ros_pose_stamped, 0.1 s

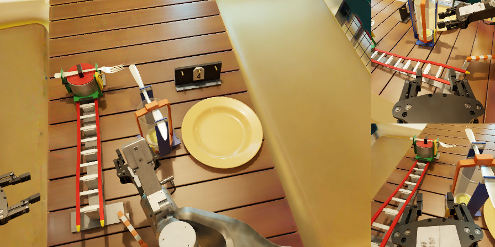R 419 143 178, 90 29 -32, 31 -95 1, 39. L 360 344 212, 39 -84 -37, -91 -42 0, 43. Camera 113 78 809, 49 -9 -87, -18 -98 0
right_pose: {position: {x: 0.4188, y: 0.1429, z: 0.1778}, orientation: {x: -0.802, y: -0.131, z: -0.576, w: 0.088}}
right_gripper: {position: 0.0391}
left_pose: {position: {x: 0.3601, y: 0.3436, z: 0.2115}, orientation: {x: 0.699, y: -0.446, z: 0.472, w: 0.300}}
left_gripper: {position: 0.0429}

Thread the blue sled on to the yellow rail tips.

right_pose: {position: {x: 0.4474, y: 0.1321, z: 0.2255}, orientation: {x: -0.795, y: -0.122, z: -0.587, w: 0.086}}
right_gripper: {position: 0.0389}
left_pose: {position: {x: 0.3602, y: 0.3434, z: 0.2113}, orientation: {x: 0.699, y: -0.446, z: 0.472, w: 0.300}}
left_gripper: {position: 0.0434}
